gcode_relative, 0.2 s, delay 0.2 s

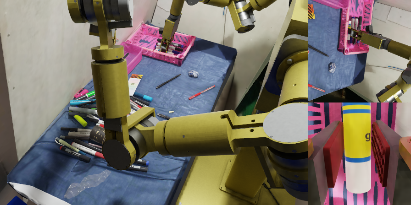R 540 -265 34, 20 1 -98, 2 -100 -1, 22. L 530 135 409, 28 -74 -61, 11 -61 79, 82. Camera 119 747 865, 29 -61 -74, -91 -43 0

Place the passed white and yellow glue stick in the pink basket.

T1 G91 G1 X-0.7 Y-0.4 Z-0.7 A0.5 B0.0 C-0.3 S33.1
T2 G91 G1 X0.0 Y0.0 Z0.0 A0.0 B0.0 C0.0 S82.9
